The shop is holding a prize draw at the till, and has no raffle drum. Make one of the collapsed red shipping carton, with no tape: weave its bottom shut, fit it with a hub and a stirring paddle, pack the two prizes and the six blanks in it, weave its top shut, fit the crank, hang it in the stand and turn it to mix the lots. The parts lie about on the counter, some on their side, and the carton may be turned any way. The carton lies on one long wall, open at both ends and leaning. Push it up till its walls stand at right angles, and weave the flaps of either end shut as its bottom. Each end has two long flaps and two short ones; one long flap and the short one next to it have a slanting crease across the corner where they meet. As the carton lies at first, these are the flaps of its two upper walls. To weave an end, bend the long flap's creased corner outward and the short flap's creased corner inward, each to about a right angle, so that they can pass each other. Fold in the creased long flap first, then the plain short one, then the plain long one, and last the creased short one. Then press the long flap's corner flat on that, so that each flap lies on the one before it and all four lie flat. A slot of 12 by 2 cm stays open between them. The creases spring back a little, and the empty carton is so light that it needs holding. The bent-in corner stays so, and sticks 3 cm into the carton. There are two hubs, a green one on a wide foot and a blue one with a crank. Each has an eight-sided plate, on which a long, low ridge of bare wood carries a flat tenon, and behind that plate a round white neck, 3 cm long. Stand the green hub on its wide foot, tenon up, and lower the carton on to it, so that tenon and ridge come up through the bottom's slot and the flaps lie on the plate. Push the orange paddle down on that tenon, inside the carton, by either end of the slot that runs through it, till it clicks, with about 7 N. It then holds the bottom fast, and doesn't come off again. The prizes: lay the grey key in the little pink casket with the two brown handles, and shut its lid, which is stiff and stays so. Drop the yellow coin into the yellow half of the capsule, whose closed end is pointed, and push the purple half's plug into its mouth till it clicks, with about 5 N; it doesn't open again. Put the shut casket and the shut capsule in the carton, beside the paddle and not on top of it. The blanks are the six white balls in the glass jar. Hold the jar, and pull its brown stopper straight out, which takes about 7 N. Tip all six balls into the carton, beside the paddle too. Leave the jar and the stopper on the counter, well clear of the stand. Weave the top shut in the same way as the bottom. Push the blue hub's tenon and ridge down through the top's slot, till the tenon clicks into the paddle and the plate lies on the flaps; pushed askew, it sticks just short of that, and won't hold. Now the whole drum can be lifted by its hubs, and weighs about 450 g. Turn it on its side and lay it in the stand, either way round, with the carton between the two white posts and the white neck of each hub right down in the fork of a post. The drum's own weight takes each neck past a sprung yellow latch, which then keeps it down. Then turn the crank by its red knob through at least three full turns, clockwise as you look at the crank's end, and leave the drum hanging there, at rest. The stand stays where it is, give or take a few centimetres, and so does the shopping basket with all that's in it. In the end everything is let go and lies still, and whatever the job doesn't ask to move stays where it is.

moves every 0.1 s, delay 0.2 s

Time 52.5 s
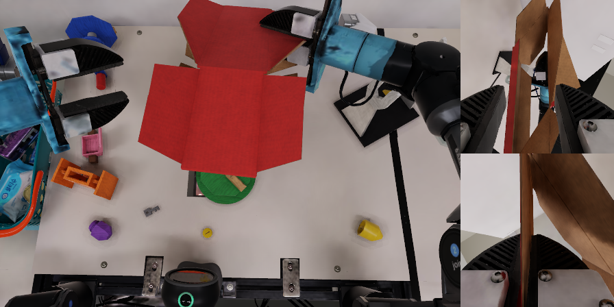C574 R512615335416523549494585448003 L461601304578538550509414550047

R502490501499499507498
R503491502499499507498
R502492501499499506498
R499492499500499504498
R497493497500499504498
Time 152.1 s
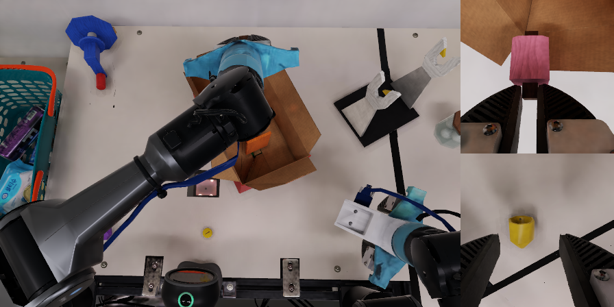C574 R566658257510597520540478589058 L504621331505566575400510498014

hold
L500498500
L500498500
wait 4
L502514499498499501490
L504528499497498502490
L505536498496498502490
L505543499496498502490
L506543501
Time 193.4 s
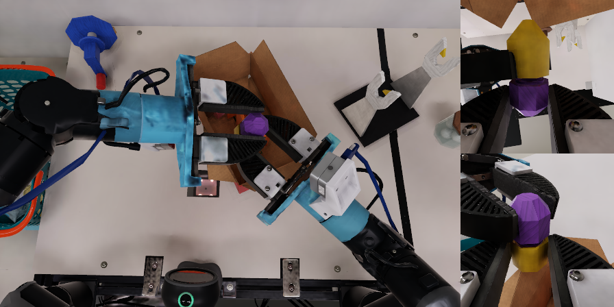C574 R504612289427491567567507574033 L509605287591540510495485599034

R502478498506500505490 L494522504499500506490
R502475497507500506490 L494526505499500506490
R502471497508499507490 L493529506499500507490
R502472497508499506490 L493528506498499507490
R502471497508499506490 L493526506498499507490
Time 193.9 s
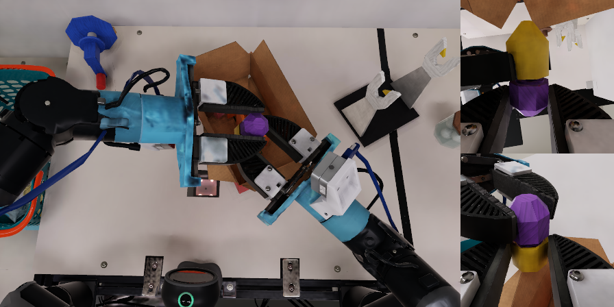C574 R504612288426490567567508574033 L509605287591540510496484599034

R501472497508500506490 L493524505498499506490
R501472497508500506490 L493524505499499506490
R501473497508499506490 L493524505499499506490
R502473498508499506490 L493524505499499507490
R500479498506499504490 L494518504499499505490
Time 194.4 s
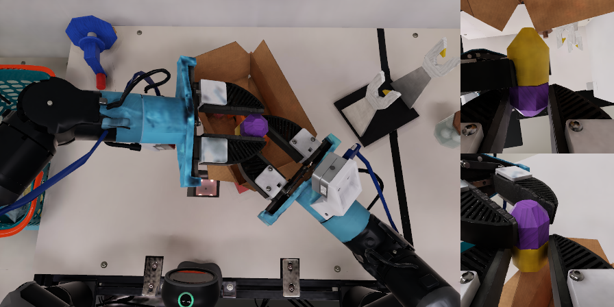C574 R504612288427490567567508574033 L509606287591540510496485599034

R499486498504499502490 L496512502499499503490
R499493499502500501490 L497508501500500502490
R498498500500500500490 L498504501500500501490
R498499501 L498505501
R499504502499500498490 L497507501
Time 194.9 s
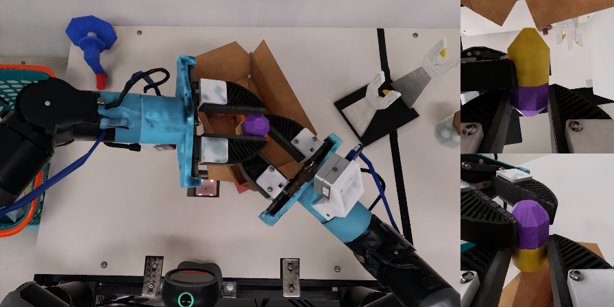C574 R505610288427488567567507574034 L509604287592539510496485599034

R498509502498500497490 L497507501
R498509502497500497490 L497507501
R497509502497499497490 L498504501
R498509502497500497490 L498502500
R497509502498499497490 L499501500
R497510501498499497490 L500499499
R497510501498500497490 L500496499
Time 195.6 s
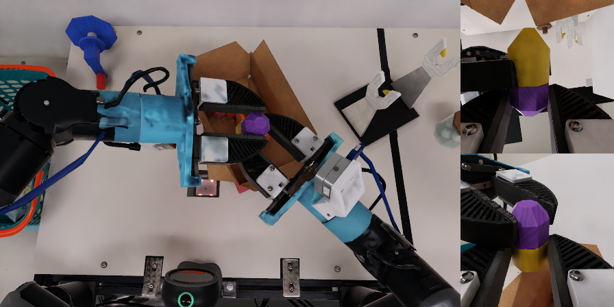C574 R505609288427487567567507574034 L509604287592538510495485599034

R498511501498500497490 L501496499
R499511501498500496490 L500498498
R499512502498500496490 L500499498
R499511501497500497490
R499510501498500497490
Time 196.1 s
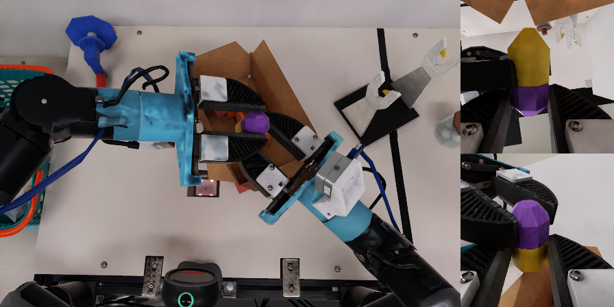C574 R505609288427487567567508574034 L509603287591540510495485599034

R499509501498500497490 L501498499
R500509501498501497490 L501498499
R500508501 L501497499
R501507501 L501497499
R501506501 L501496499
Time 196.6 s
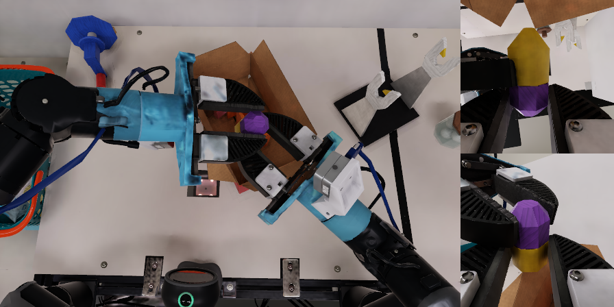C574 R504610289427488567567507574034 L508604287591541511495485599034

R501505501 L501495499
R500505501 L501496499
R500504501 L500496499
R501504500 L500496499
R501504500 L501496499
R501504500 L501496499
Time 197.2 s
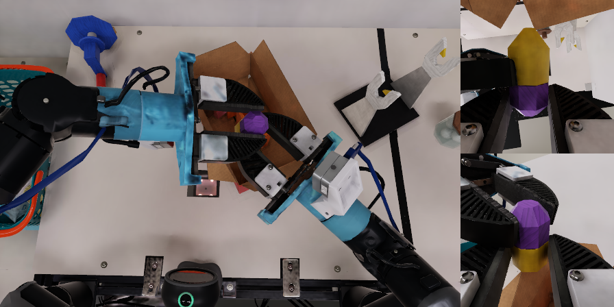C574 R504610289427489567567507574034 L508604288590542510495485599034

R501503501 L500496499
R501503500 L500496499
R501503500 L501497499
R500502500 L500497500
R500502500 L500497500
R500502500 L500497499
L500497500
R500502500 L500497500
R500502500 L500498500
R500502500 L499504501
L497509502
L498509501500500500520
L498508500499500500520
L498508500499499501517
R499487498503498505490 L498513501
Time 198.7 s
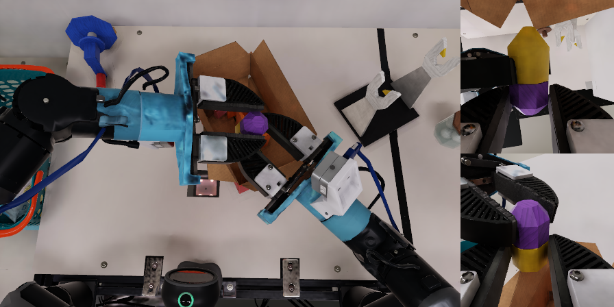C574 R505612289427492568568506573034 L508603287591540510496485599042

R498480498505498506490 L497518502499500504500
R498482498504498505490 L497519503498499504500
R499487500503499504490 L498518503498499504500
R500490501502500503490 L485510500498499504500
R500493501 L471501498499500503500
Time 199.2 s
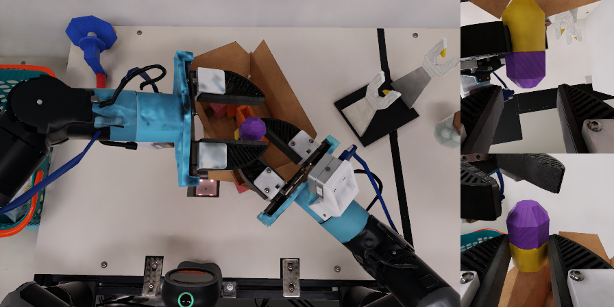C574 R504614288426493567567506574034 L508602287592538511495484599052

R501497502 L468495496
R501499516504499495490 L478493496505502506500
R501501530507498488490 L489497500510502511500
R500503533510497483490 L495498504514502514500
R498505527511496480490 L496497507516502515500
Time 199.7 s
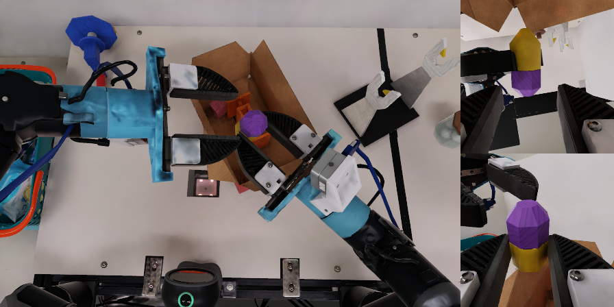C574 R505611292426491567567503574034 L499602289589542514494481598052

R498506520512496480490 L497497508516501515500
R499506518512496479490 L497498511517500516500
R500508517512497478490 L497499513517500516505
R501509516512498477490 L497500514517500516505
R502510515512498477490 L497500515516499515500
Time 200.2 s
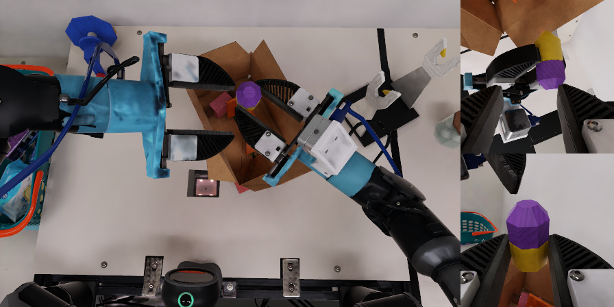C574 R504610302421499561560475576034 L498601292580556522503460591053

R502509515511498478490 L497500515516499515500
R503508511507499484490 L498499512512499510500
R503508510506500485490 L498498511511500510500
R503508510507500485490 L499498511511500510500
R503508511507500486490 L499498510511500509500
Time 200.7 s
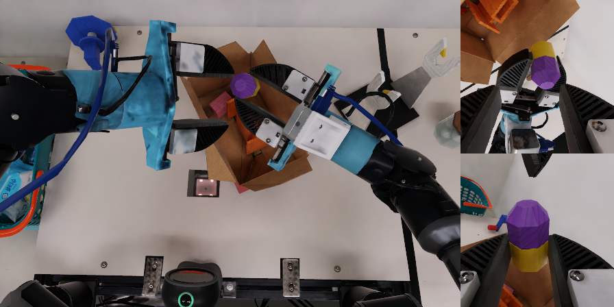C574 R503611306419510558546450573034 L496602296568565534512443582057

R504507511508500485490 L498498510512499510500
R504507511508500485490 L499498511513499510500
R504507511508500485490 L499496511512499510500
R504506509505501490490 L500496509509500506500
R504506506502502494490 L500497506505500503500
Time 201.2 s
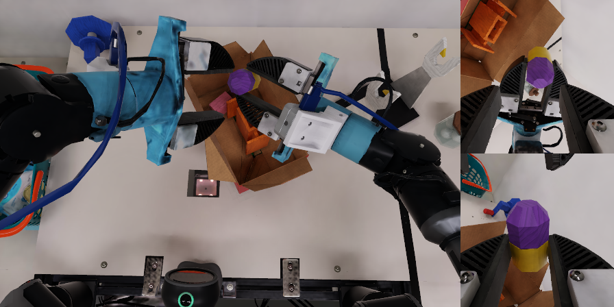C574 R503612309420518557533434568034 L495602299559568544521435573057

R503505504500502497490 L501497504
R503505504500502498490 L502498502
R502504503 L502498502
R502504503 L502498502
R502503503 L502498502
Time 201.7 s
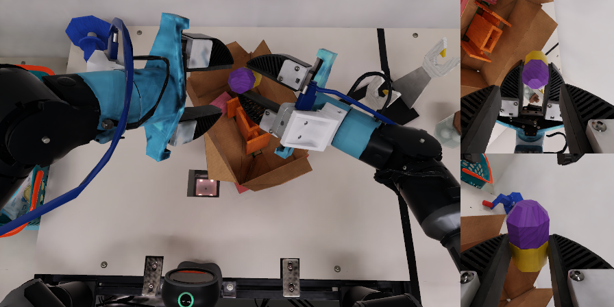C574 R504613310421521557529431566034 L495601300556568547524432570057

R502502502 L502498502
L501498501
hold
hold
hold
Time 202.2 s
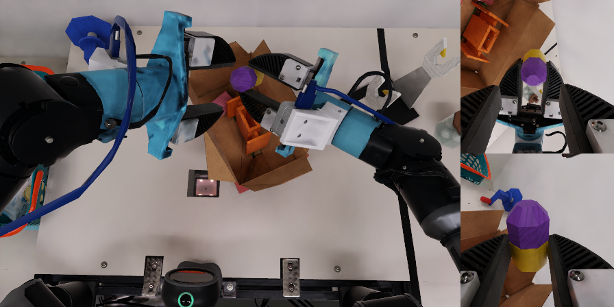C574 R505613311422522559529430565034 L495601301556567548524431569057

hold
L506507505
L511513510
L513516512
L511515510
L509514507499500500496
L507513505
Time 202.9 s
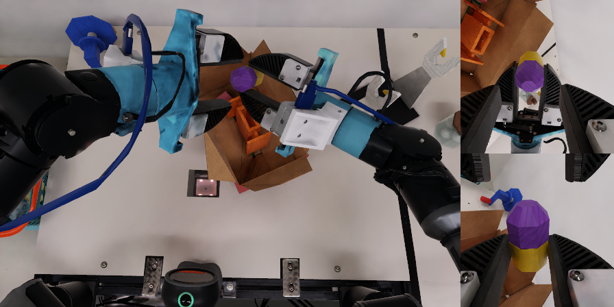C574 R505613311422522559529430565034 L498603304557567548524431568057

L506512504
L504510502
L504510502
L504510502
L505511502
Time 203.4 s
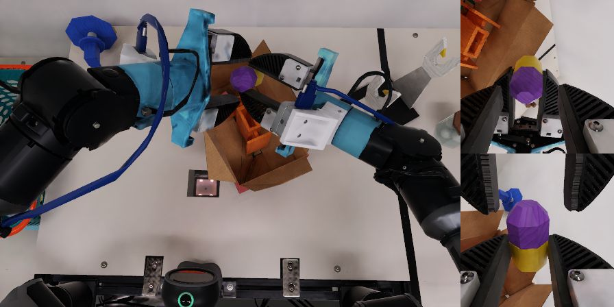C574 R505613311422522559529430565034 L501606307557567548523431568053

L505510502
L503509500
L501507499
L500505499
L500505498
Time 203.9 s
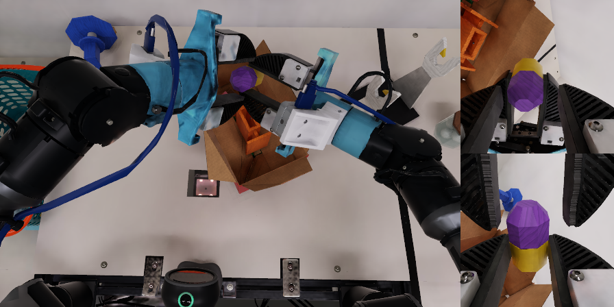C574 R505613311422522559529430565034 L503608308557567548523431568053

L500505498499501501460
L500505498499501501460
L500505499499501500461
L499502500499500500468
L499502500499500500468
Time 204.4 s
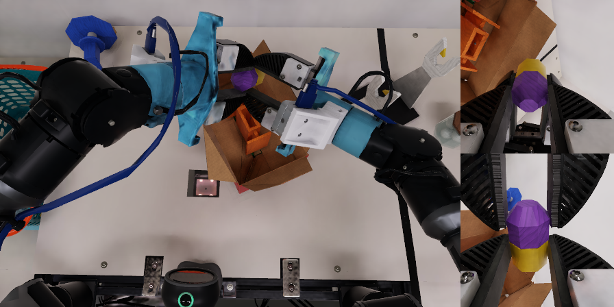C574 R505613312422522559530430565034 L503609308556567548525431568033

L499501499499500500468
hold
hold
hold
hold
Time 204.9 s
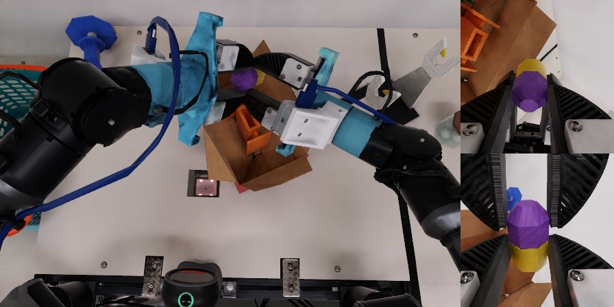C574 R505613312422522559530430565034 L503609308557567548524431568033

R499500499500499500519
R499500499500499500519
R499500499500500500517
hold
hold
hold
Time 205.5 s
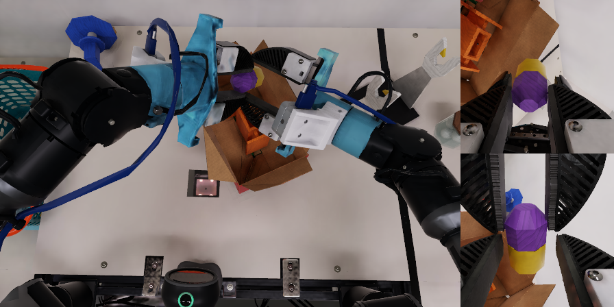C574 R505613311422522558529430565051 L503610307557568547525432569033

hold
R513498493
R525494484
R533492476
R535487480497504503500
R536483486495509505500
R532483493495511506500
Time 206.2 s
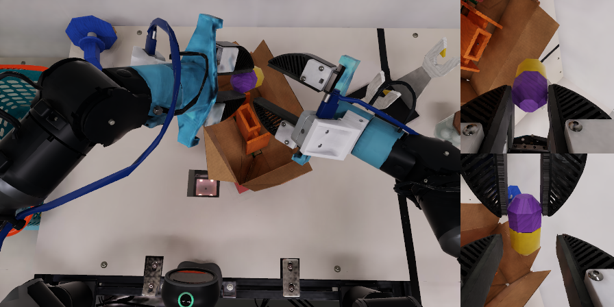C574 R512611307423522560531430564052 L503610307556568547525432569033

R534484495495513508507 L505505496501503504490
R537486495494514509507 L510510491502507508490
R532489496494512508500 L511511489502508509490
R533491496494513508500 L512514487504510512490
R537493496494514509500 L513514487504511513490
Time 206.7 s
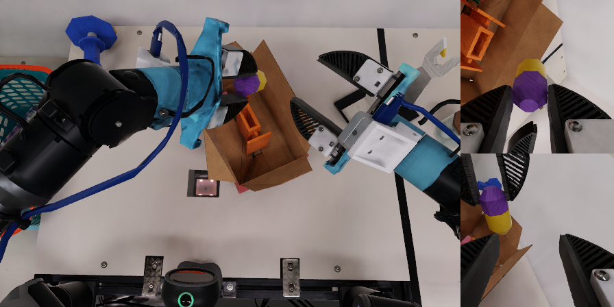C574 R527604305433519572548437561058 L504612306556570545530433568033

R531495496495512507500 L511511489504509511490
R533498496495513508507 L511513488504510512490
R536501495494514509507 L512514487504510513490
R531502496495512507500 L510512489504509511490
R532505496495513508500 L510512488504509511490
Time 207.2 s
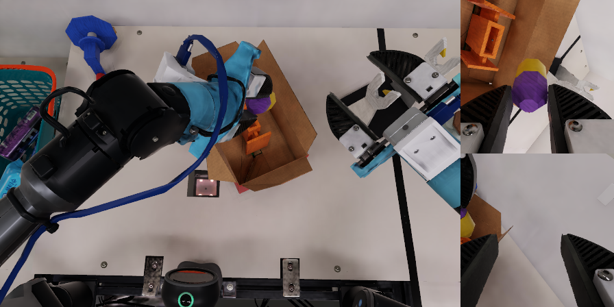C574 R541601304446517583565446554063 L509617301551576541548436560033

R536507496495514508500 L511513488504510512490
R531507496496512507500 L510511490504509511490
R532510496495513508507 L510512489504510512490
R534513496495514508507 L510513488504510512490
R531513496496512508500 L509511489504509511490
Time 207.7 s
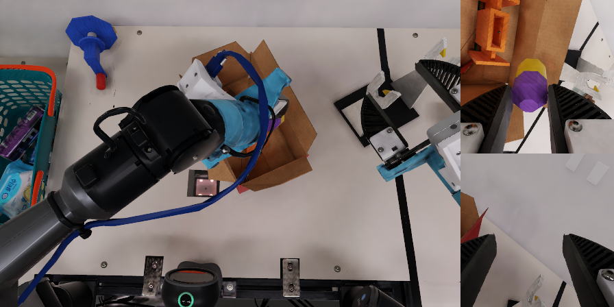C574 R556603302462518591579456542066 L514623296544581538564442550033

R532516496496512508505 L510512488504509511490
R534519497496513508500 L510512488504510512490
R532518497496513508500 L509511489504509512490
R533521498496513509500 L505507493503506508490
R537525499496515509500 L501503497502503504490
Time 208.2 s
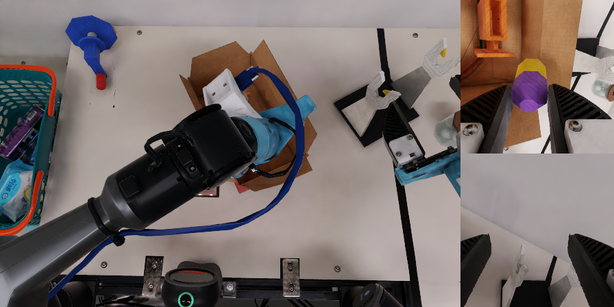C574 R569609301477520595589465529076 L518628291537586535578451539033

R538527499496515509500
R539530499495515508507
R538531498496515508507
R537532498496515507500
R537535497496514507500
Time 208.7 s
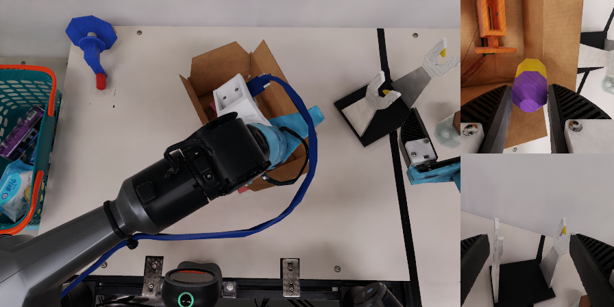C574 R582618300492523597596477513080 L519630290535587535581454536033

R536535497496514507500
R535536497496514507500
R534536497496513506506
R534537497497513506506
R533537497497513506500
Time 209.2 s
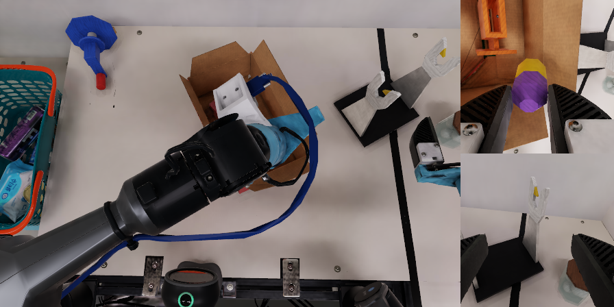C574 R595632299507529595599487496083 L519630290534587536582454535033

R532538496497512505500
R531538496497512505500
R528536496497511505500
R519525498499508503500
R516519498500506502505
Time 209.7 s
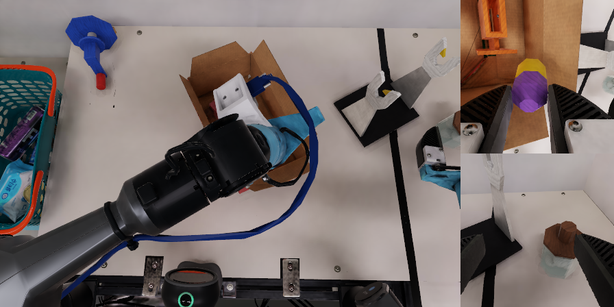C574 R608647298520535591598494480088 L519630290534587536582454535033

R513516499500505502505
R512516499500505502500
R510514499500504502500
R508511500501503502500
R506508500
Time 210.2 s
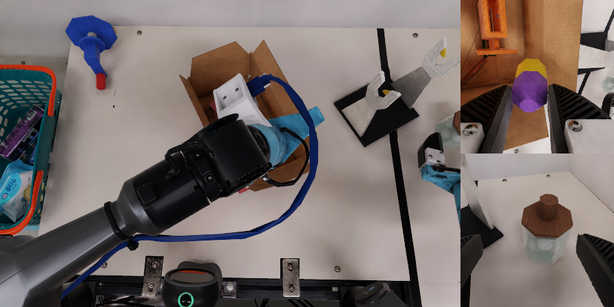C574 R614656297527539588596497472092 L519630290534587536582454535033

R506507500501502501500
R507506500
R507505500501503500500
R507504500
R505502501
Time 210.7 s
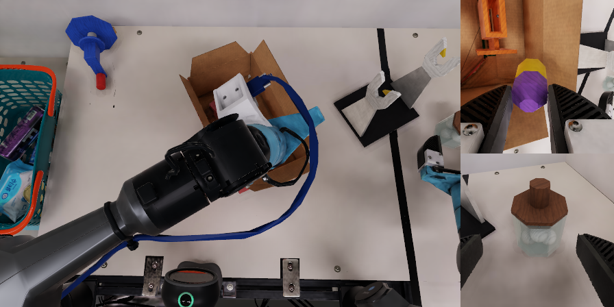C574 R616661297529540587595499469092 L519630290534587536582454535033

R502500502
R501498502
R501498502
R501498501
R501498502
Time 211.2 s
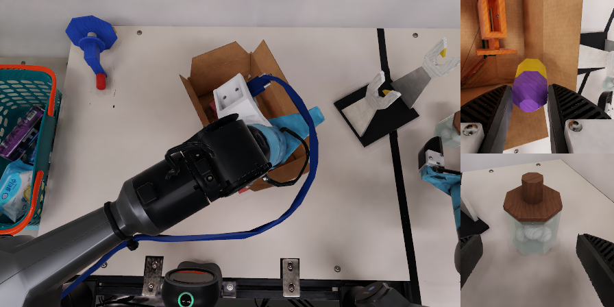C574 R617662296530541586594499467092 L519630290534587536582454535033

R501498501
R501498500
hold
hold
hold
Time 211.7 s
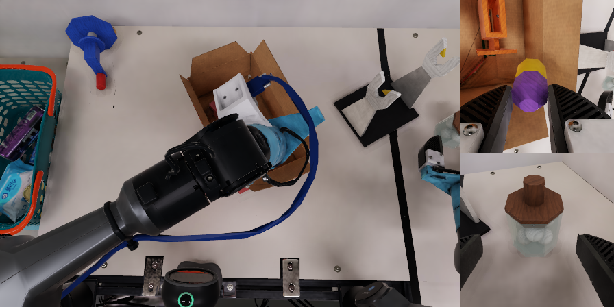C574 R617662297530539587595499467092 L519630290534587536582454535033

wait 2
R505504513500501501500 L500515500498499503490
R510510525 L500530500497499505490
R512512529 L500537500496499507490
R512513527500501500500 L500544500496499506490
R510512524 L501544501497499504490
R508511521 L502539501
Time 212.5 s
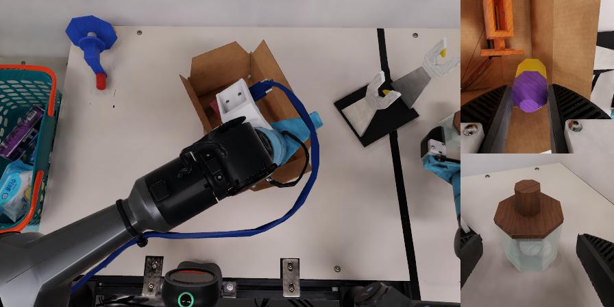C574 R621664303531539587594500466092 L518636290530589534584459536033

R506508519 L503534502
R503506512 L502523502
R501504506 L502514502
R500504501 L501508502500499499514
R499503500 L501507502500499499511
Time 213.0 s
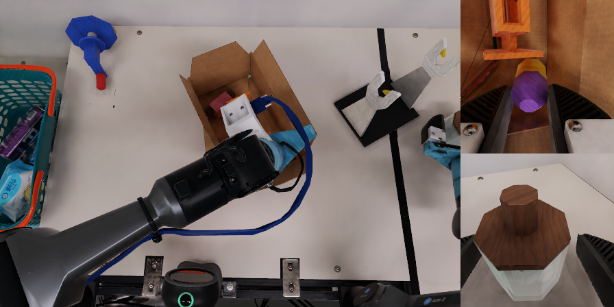C574 R624667310532538587594500466092 L518647289527591532585462536033

R499503500 L500507501500499500509
R499503501 L500507501
R499503501 L499506500
L500505500
R500501500500501500460 L499489500
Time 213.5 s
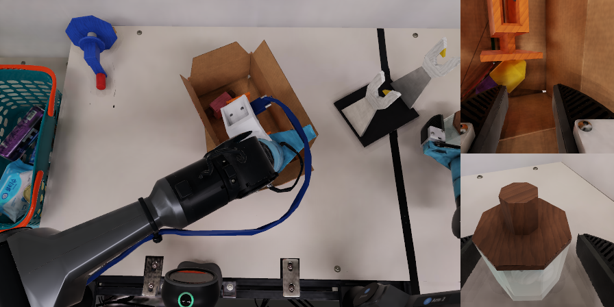C574 R624668311531539587594500466092 L519648290528590533584461537043

R500500500500501500460 L499473500500500499500
R500500500500500500460 L499463499
R500500499500500500460 L498469498
R499483499500500500460 L497459497502501496500
R498465500500500500460 L497447496504502492500
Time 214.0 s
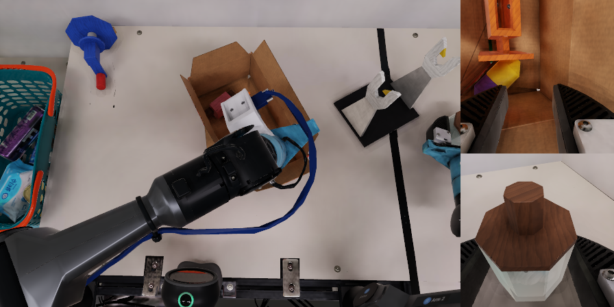C574 R624668311532539586594500465066 L519643291528590534584460537043

R498468500 L498456496503502493500
R499473503503499499490 L499471496502501496500
R501481505504499498490 L498488497
R501484505504499498490 L498496496
R502482505505499498490 L499496497
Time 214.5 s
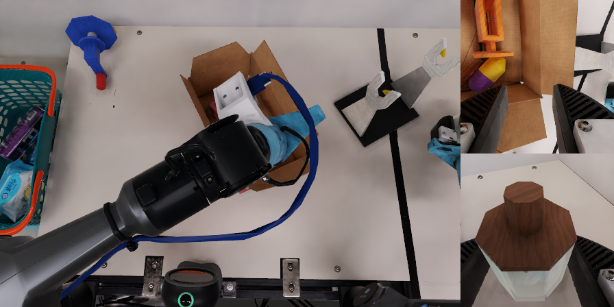C574 R623664309532543584594501465066 L519629291534586537581453534043

R502482506505499498490 L499496497
R501484506505499498490 L499496497
R501489504504500499490 L500498498
R500494502 L500498498
R500497501 L500498499
